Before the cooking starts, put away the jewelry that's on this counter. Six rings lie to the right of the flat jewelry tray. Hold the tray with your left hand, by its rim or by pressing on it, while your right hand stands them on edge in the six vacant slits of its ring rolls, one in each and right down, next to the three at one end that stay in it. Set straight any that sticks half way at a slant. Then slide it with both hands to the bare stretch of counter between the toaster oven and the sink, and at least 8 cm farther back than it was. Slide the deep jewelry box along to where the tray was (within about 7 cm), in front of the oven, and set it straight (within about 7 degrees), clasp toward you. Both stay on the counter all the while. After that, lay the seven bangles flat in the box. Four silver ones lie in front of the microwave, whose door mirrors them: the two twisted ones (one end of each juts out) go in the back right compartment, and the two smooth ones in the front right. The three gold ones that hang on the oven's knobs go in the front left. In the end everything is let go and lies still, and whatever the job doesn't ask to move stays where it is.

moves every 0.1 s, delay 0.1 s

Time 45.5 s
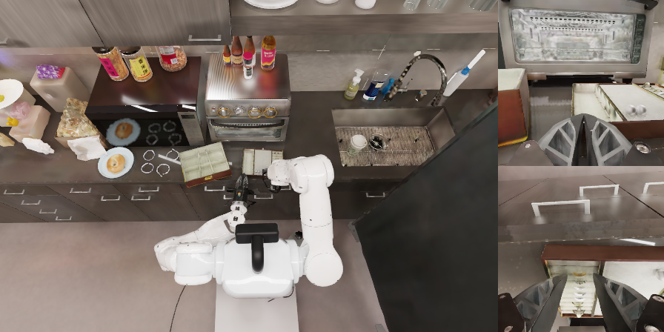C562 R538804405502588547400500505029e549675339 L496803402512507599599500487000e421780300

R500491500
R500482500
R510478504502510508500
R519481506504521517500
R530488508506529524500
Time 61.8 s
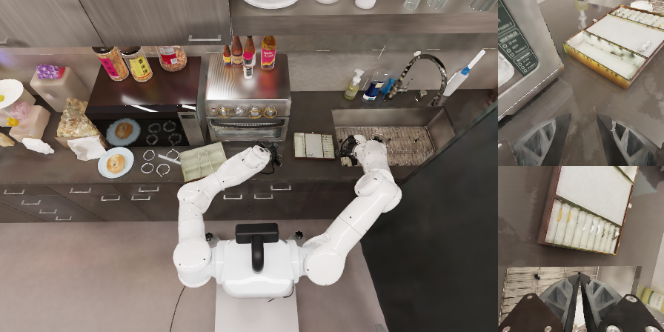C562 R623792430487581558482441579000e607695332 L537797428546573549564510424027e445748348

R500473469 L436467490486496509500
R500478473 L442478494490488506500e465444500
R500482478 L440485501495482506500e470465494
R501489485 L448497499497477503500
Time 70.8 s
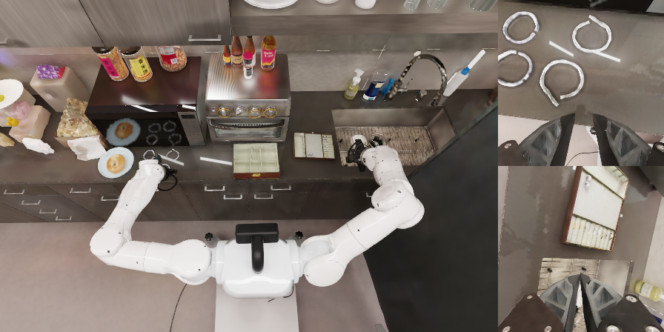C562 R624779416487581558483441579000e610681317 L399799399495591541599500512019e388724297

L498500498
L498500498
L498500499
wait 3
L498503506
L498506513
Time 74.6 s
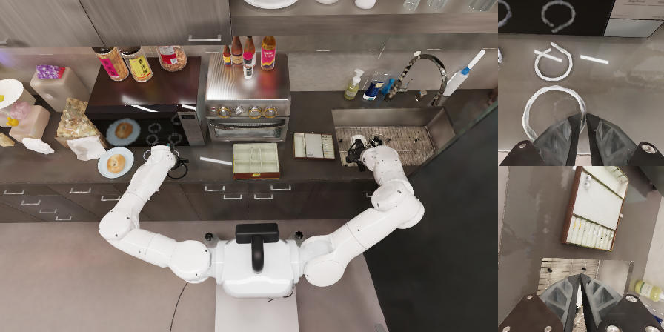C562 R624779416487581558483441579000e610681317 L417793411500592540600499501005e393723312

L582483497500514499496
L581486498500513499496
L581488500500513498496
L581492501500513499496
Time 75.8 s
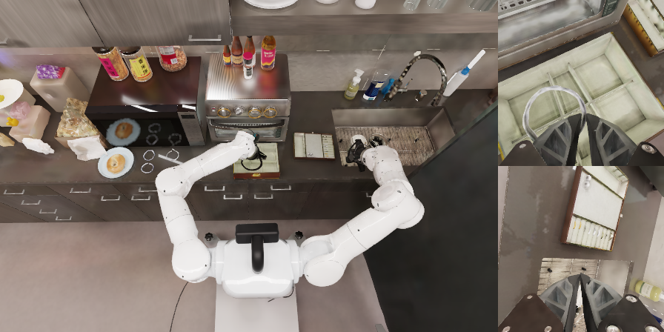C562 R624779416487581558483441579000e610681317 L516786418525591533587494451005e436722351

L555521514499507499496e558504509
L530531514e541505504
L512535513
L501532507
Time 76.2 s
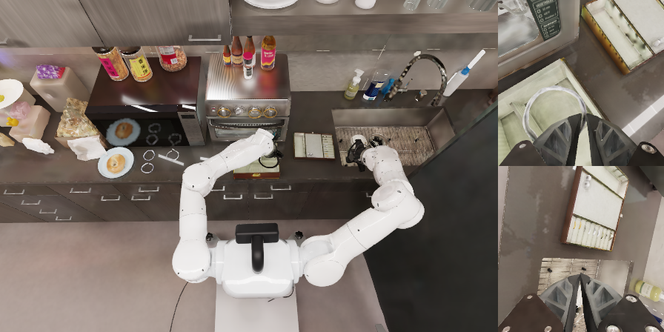C562 R624779416487581558483441579000e610681317 L535793423529591530582492444005e455724355

L500526500
L500516499
L500511499e504495500
L499506500500500500514e503491501
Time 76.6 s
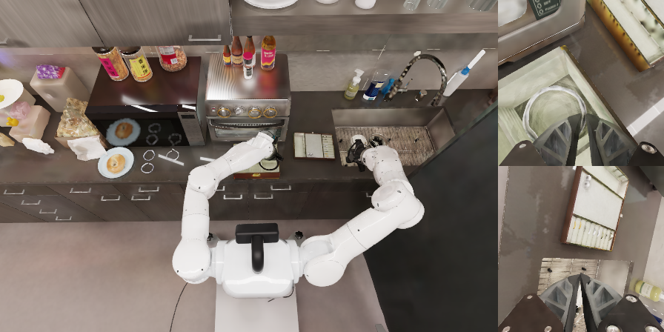C562 R624779416487581558483441579000e610681317 L535803425529591530583492444005e459728355

L495502502501500501510
L497501501500499501506
hold
hold
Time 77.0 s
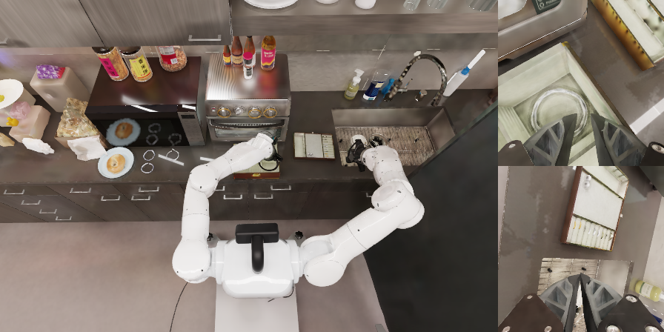C562 R624779416487581558483441579000e610681317 L534804425528591530583493445015e459726355

hold
hold
L500490499
L500480497
L497466495501500499506
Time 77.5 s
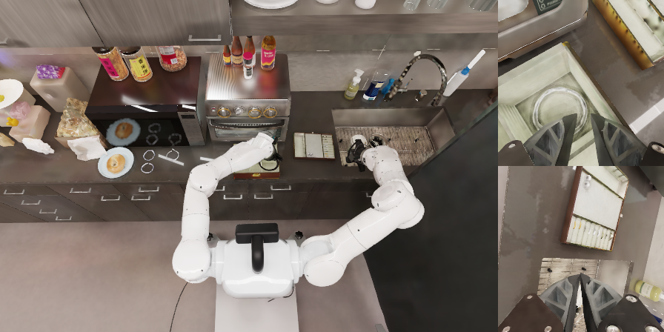C562 R624779416487581558483441579000e610681317 L534803425527591530583493445015e459725355

L491459493500499500506
L465469495500496500500e462475496
L442484496501492500500e445480492
L421496497501489502500
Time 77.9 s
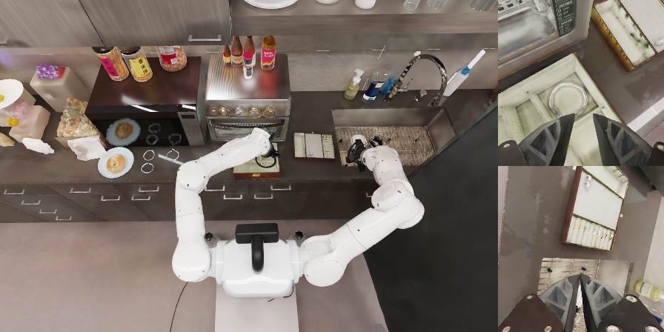C562 R624779416487581558483441579000e610681317 L530789422528591530584492446020e451717354

L422497494500490501500
L422498494500490501500
L421499495500489501500
L422500495500488501500
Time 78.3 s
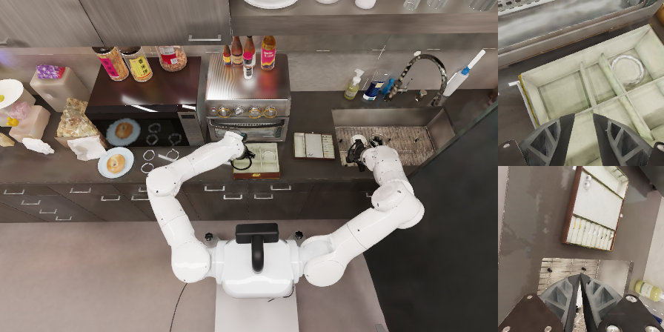C562 R624779416487581558483441579000e610681317 L498788420521591535591495460020e426713347

L422501497501488501500
L423504499501487501500
L424507500500486501500
L423510502500486501500
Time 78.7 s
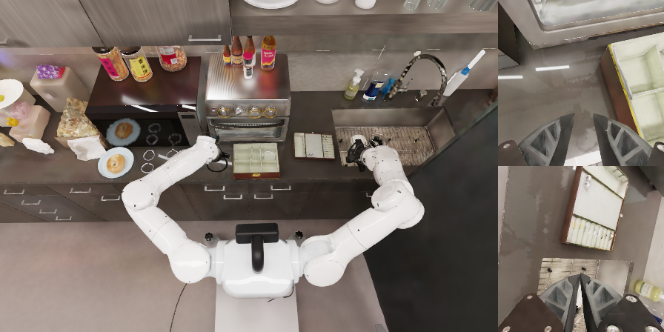C562 R624779416487581558483441579000e610681317 L462789418512591539598497478020e408714333

L423512503500485501500
L422516505500484501500
L424518506500484501500
L431517505500485501500
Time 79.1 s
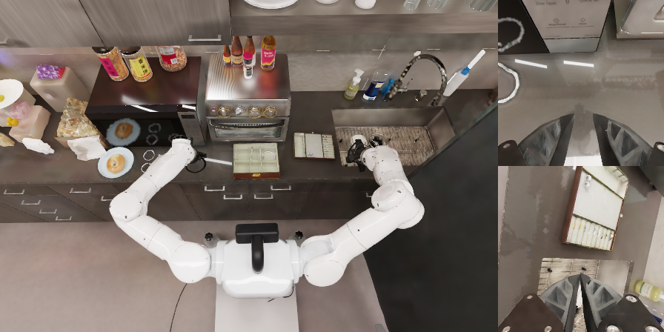C562 R624779416487581558483441579000e610681317 L432794419502591541600498499020e400716324

L439515505500486501500
L458511503500491501500
L473508501500494501500e498507498
L488504500
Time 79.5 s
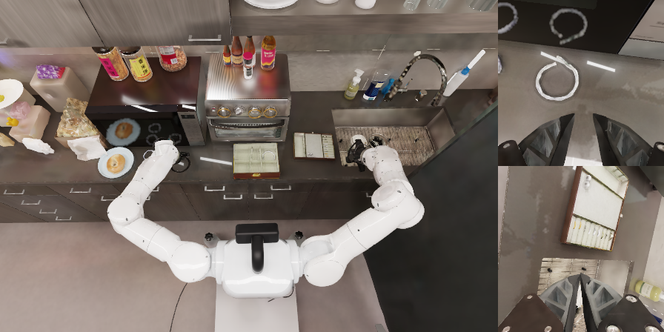C562 R624779416487581558483441579000e610681317 L410798421494591541599500515020e398718321

L495502499
hold
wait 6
L499503507
L498505514
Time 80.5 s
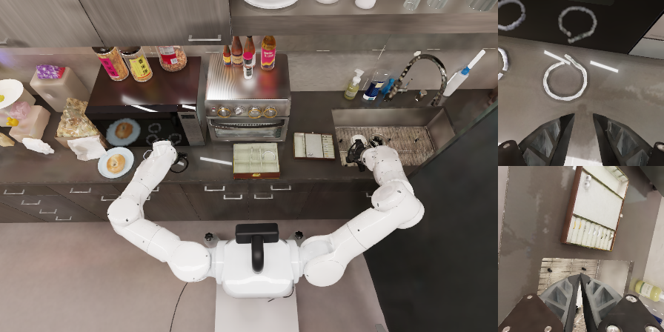C562 R624779416487581558483441579000e610681317 L408800421493591541599500517020e398720321

L498510523
L497513529
L498515524
L498516517
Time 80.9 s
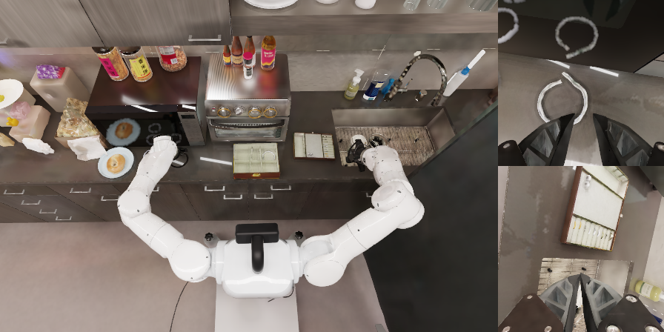C562 R624779416487581558483441579000e610681317 L407803431493591541599500517020e403722329

L499516508
L500514502
L500509500
L500506500
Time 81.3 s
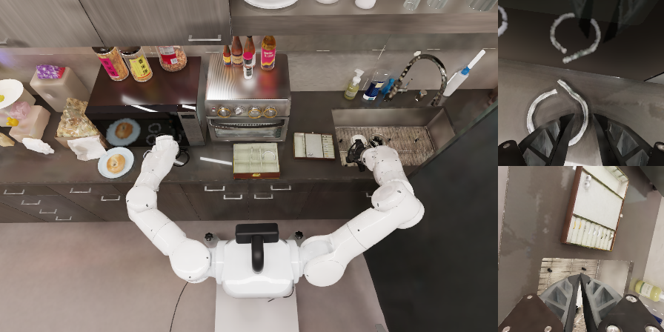C562 R624779416487581558483441579000e610681317 L406809434493591541599500517020e407724333

L500503500499501500480
L501502500499501500480
L501502500500500500492
L501502499e502494503
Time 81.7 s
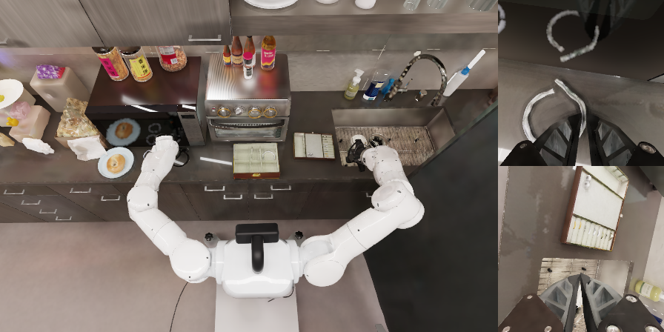C562 R624779416487581558483441579000e610681317 L406809434493591540599500516004e408724333

L501491498e500489501
L501481498
L500484502
L499493502
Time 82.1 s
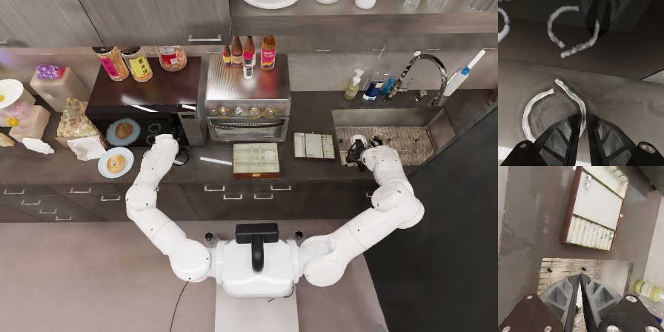C562 R624779416487581558483441579000e610681317 L406806433493591540599501516004e407721333

hold
hold
hold
hold
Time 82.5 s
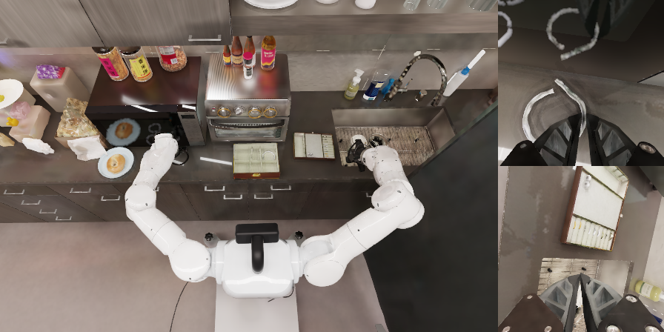C562 R624779416487581558483441579000e610681317 L406805434493591540599500516004e407721333

hold
hold
hold
L501490500
L501480500
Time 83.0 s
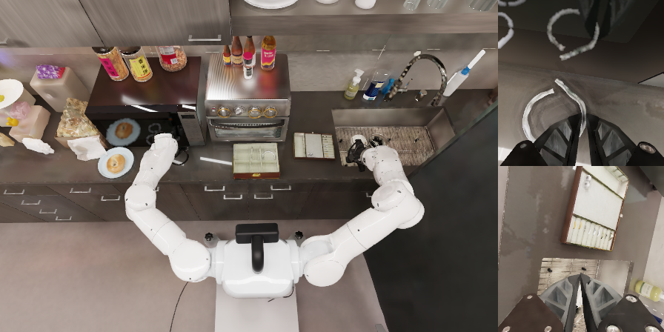C562 R624779416487581558483441579000e610681317 L406804434493591540599500517004e407720333

L522474494500505499496
L544473487500510499496
L564476481500514499496
L569479478500515498496
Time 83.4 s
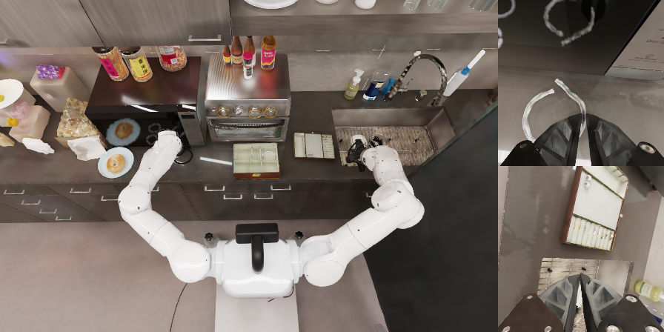C562 R624779416487581558483441579000e610681317 L415796431496592540599500510004e405716330

L572482478500516498496
L571482480500516499496
L574485483500516499496
L576488486500516499496
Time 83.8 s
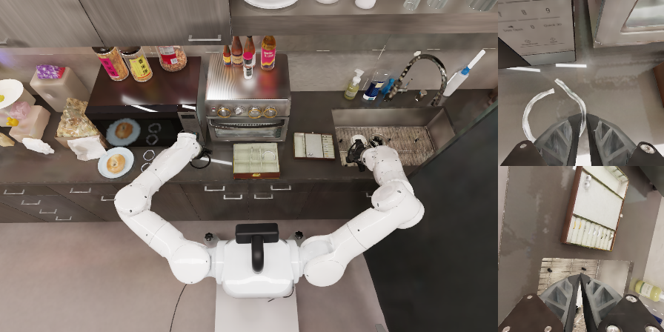C562 R624779416487581558483441579000e610681317 L443789422507592539599498489004e404712329

L576492489500515499496
L576494492500514499496
L577497495500514499496
L578501498500514499496
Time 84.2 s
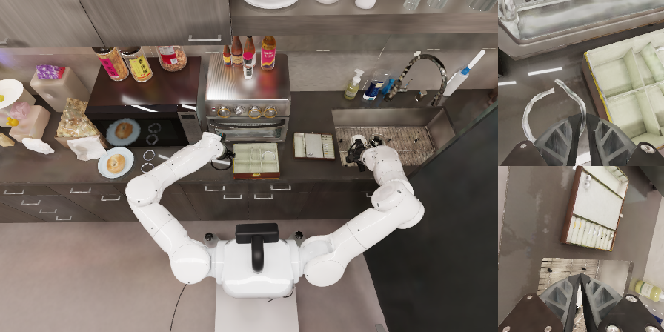C562 R624779416487581558483441579000e610681317 L474785418516592537595496468004e412710337

L578503500500514499496
L578503501500514499496
L579504501499513499496
L579504501499513499496
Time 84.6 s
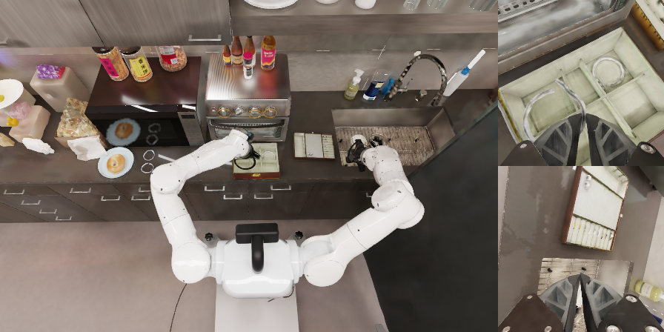C562 R624779416487581558483441579000e610681317 L505786418525591532586494450004e430710348

L565513505500510499496
L550521510500507499496
L528530511500503500496
L514533510
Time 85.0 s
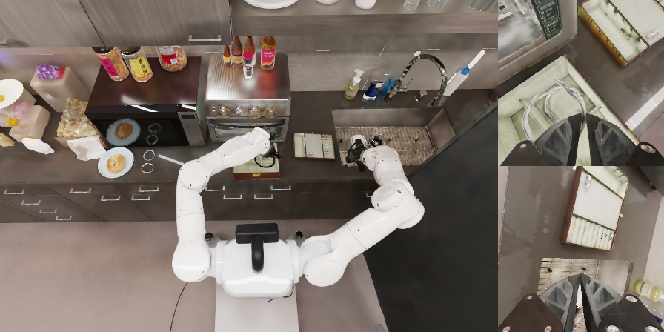C562 R624779416487581558483441579000e610681317 L532790422531591528578493438004e452715354

L503530506e517509500
L501524501e511503500
L499514501
L500509500
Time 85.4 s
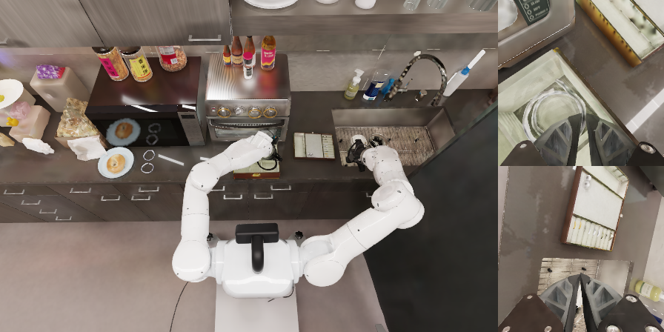C562 R624779416487581558483441579000e610681317 L535802424531591528578493437004e460720355

L500505500500500500514
L498503501499500500510
L499501502500500500506
Le504495500
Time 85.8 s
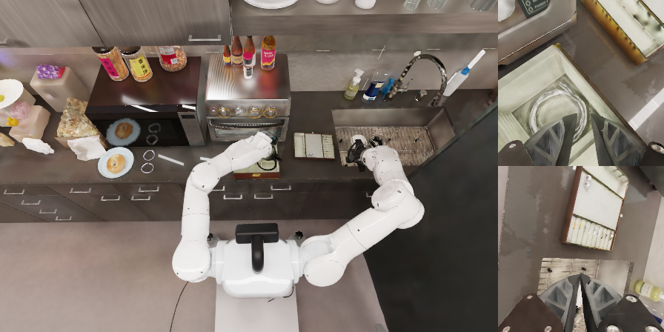C562 R624779416487581558483441579000e610681317 L534803425531591528578493438014e460721355

Le504495500
hold
hold
L501500498
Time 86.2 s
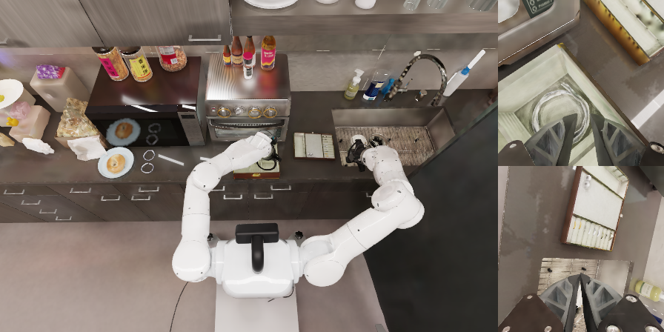C562 R624779416487581558483441579000e610681317 L534804425531591528578493438014e461719355

hold
hold
hold
hold
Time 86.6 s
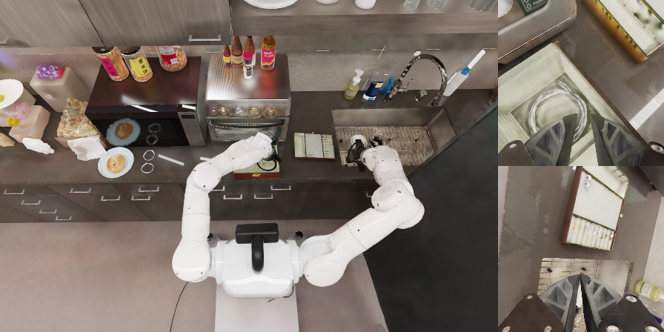C562 R624779416487581558483441579000e610681317 L534804425531591528578493437014e460719355

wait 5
L500490498
L500479497
L495465495500499500507
L489459493500498500507
L461471493502493500500
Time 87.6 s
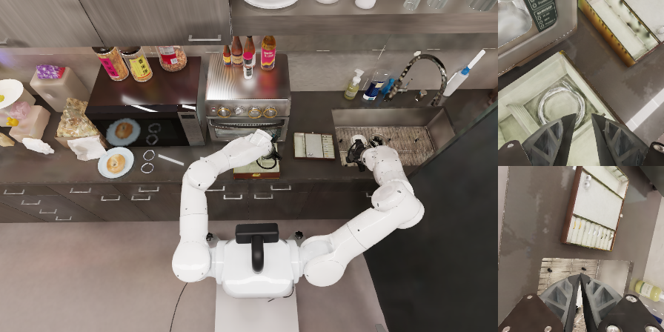C562 R624779416487581558483441579000e610681317 L533794423530591528579493439018e455714354

L435487493503488500500
L419497493502485501500
L419497492502485501500
L420498492502485500500
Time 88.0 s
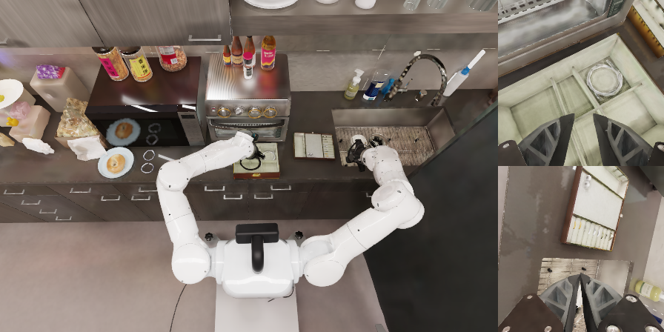C562 R624779416487581558483441579000e610681317 L507788420523590537588496453020e434707348

L419499493502485500500
L419501494502485501500
L419501496502485501500e452514464
L419503497502485500500e456519462
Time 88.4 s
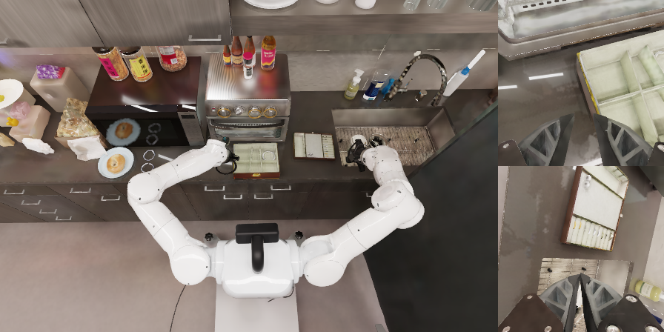C562 R624779416487581558483441579000e610681317 L473788417513589544596499473020e412706335

L421506498503485499500
L420507500503486500500
L420509500502486500500
L418509502502485501500
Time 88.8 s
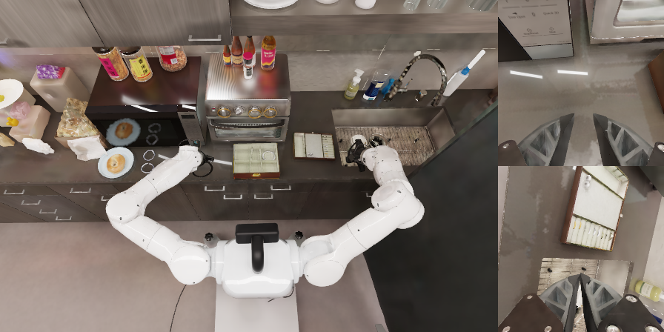C562 R624779416487581558483441579000e610681317 L445789416505587549600499491020e399712322

L418511503502485501500e485517475
L419512503502486500500e488517479
L419512502502486500500
L418511503502486501500
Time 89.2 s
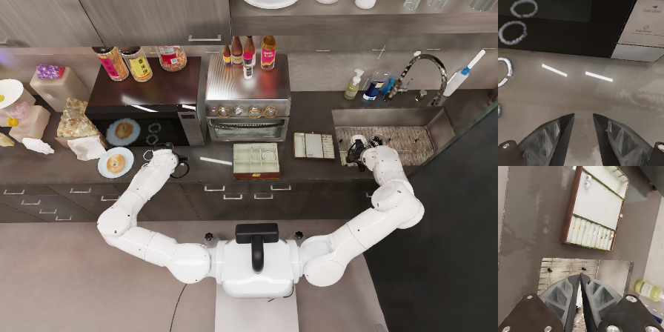C562 R624779416487581558483441579000e610681317 L408794417493585552599500514020e393718311

L419512503502485501500
L426512501501486500500
L435510501501489500500
L456507501501493501500e502509505
